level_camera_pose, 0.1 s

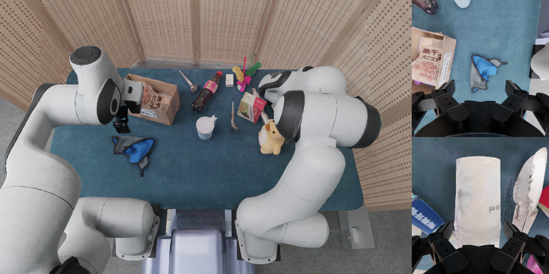R 363 1041 570, -5 98 20, -97 0 -23, 85. L -262 770 351, 1 100 -3, -3 -2 -100, 85. Camera 1081, 1 94 35, 100 -1 0
R591760393495598520403500477085 L435692338501600497497498400085

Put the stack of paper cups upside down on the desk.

R591761393495598520403500477085
